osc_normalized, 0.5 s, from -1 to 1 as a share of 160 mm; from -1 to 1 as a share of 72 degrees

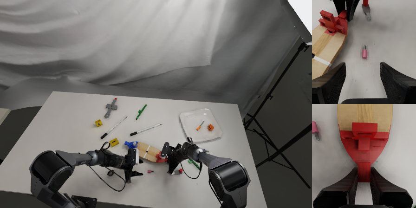R 273 -102 23, 10 35 -93, 96 -29 -1, 18. L 209 44 52, 8 -69 -72, -99 -12 0, 56. Camera -70 -37 919, 64 3 -77, 9 -100 3

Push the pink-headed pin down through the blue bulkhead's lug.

[0.000, 0.000, 0.000, 0.000, 0.000, 0.000, 0.94, -0.031, -0.039, -0.056, -0.007, 0.010, -0.031, -0.12]
